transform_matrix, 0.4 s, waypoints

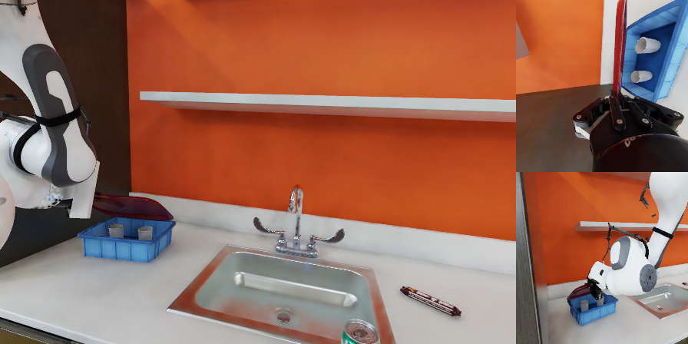R 510 306 195, 92 21 -32, -32 -7 -95, 11. Camera -88 -352 414, 95 26 -16, 28 -96 5
matrix: 0.222 -0.316 0.923 0.510 -0.975 -0.072 0.210 0.306 0.000 -0.946 -0.324 0.195; gripper: 0.011

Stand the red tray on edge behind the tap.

matrix: 0.207 -0.305 0.930 0.525 -0.978 -0.065 0.197 0.297 0.000 -0.950 -0.312 0.281; gripper: 0.000
